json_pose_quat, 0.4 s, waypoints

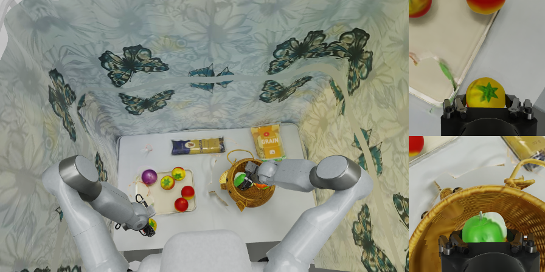R 413 -225 54, 15 27 -95, 87 -50 0, 77. L 225 237 36, 0 0 -100, -86 -51 0, 69. Camera 76 -46 1386, 41 -1 -91, -6 -100 -2
{"right": {"position": [0.413, -0.225, 0.054], "rotation": [0.081, -0.854, -0.496, -0.136], "gripper": 0.077}, "left": {"position": [0.225, 0.237, 0.036], "rotation": [0.002, 0.869, -0.495, 0.000], "gripper": 0.069}}

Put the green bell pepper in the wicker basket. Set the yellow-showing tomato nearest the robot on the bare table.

{"right": {"position": [0.414, -0.224, 0.051], "rotation": [0.082, -0.854, -0.495, -0.137], "gripper": 0.089}, "left": {"position": [0.226, 0.237, 0.033], "rotation": [0.000, 0.868, -0.497, 0.003], "gripper": 0.089}}
